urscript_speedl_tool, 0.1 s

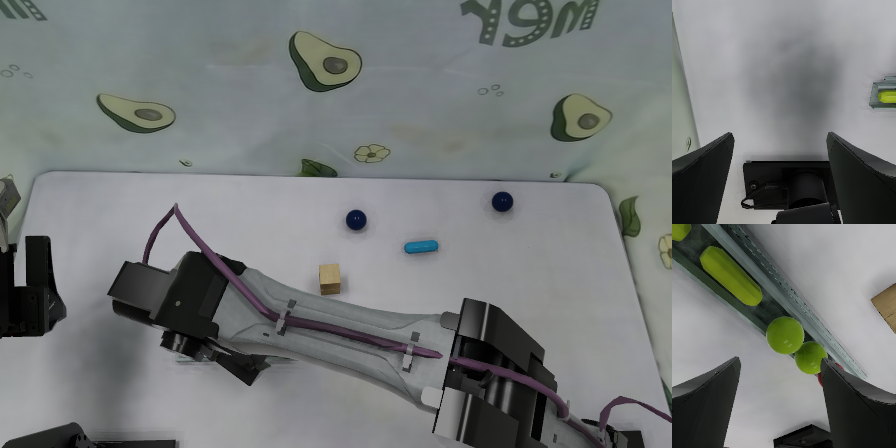R -72 658 112, 5 99 16, 56 -16 81, 60. L -348 561 131, -1 91 42, 100 0 2, 70. Camera 729, 1 92 39, 100 -1 0

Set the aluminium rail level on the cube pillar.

speedl(in_tool([-0.057, 0.013, 0.004, 0.33, -0.06, -1.37]), a=5) # right
rq_move(79) # right
speedl(in_tool([0.000, 0.000, 0.000, 0.00, 0.00, 0.00]), a=5) # left
rq_move(49) # left
